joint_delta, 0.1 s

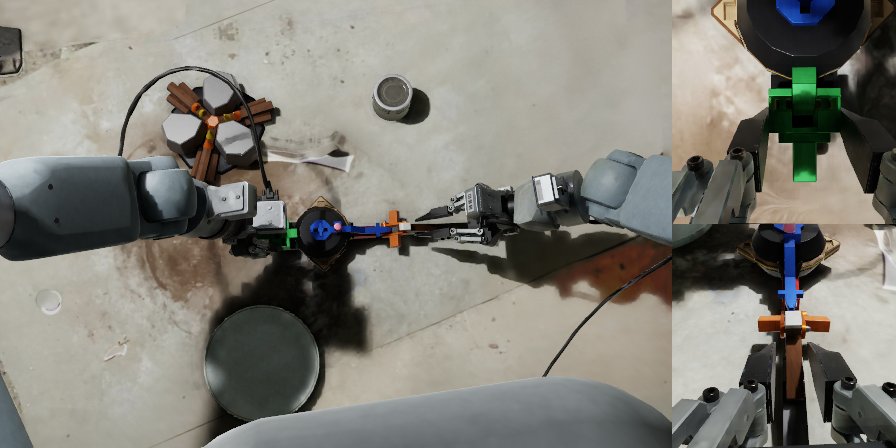R joints -20 51 -84 50 49 43 -32, 334 -145 42, 6 83 -55, 100 -8 -1, 22. L joints -6 -64 109 -74 -50 1 15, 355 75 33, -3 -43 -90, -100 9 0, 42. Camera 117 19 1204, 20 -3 -98, -14 -99 0

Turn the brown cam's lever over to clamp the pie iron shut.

R483496533492490495490501 L500500500500500500500458
